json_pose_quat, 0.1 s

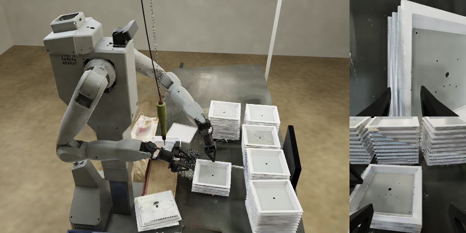R 451 -240 209, 94 1 -34, 1 -100 -1, 89. L 594 -73 97, 31 -46 -83, -8 -89 46, 35. Camera 506 -1479 1349, -8 82 -56, 100 10 0
{"right": {"position": [0.451, -0.240, 0.209], "rotation": [0.008, -0.820, 0.001, -0.572], "gripper": 0.089}, "left": {"position": [0.594, -0.073, 0.097], "rotation": [0.239, 0.958, -0.001, 0.160], "gripper": 0.035}}

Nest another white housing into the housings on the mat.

{"right": {"position": [0.452, -0.240, 0.211]}, "left": {"position": [0.596, -0.076, 0.091], "rotation": [0.238, 0.959, -0.003, 0.156], "gripper": 0.036}}
